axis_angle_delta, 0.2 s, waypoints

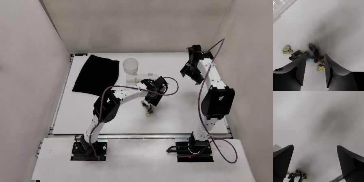R 388 -316 166, 29 -29 -91, -70 -71 1, 86. L 281 -73 53, 30 -22 -93, -60 -80 0, 36. Camera -183 23 954, 52 1 -85, 0 -100 -1

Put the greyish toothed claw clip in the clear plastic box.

right position: 0.0 0.0 0.0; rotation: -0.75 0.55 -0.38 0.2; gripper: 8.6
left position: 0.1 0.0 -3.7; rotation: 0.00 -0.06 1.00 2.5; gripper: 3.7
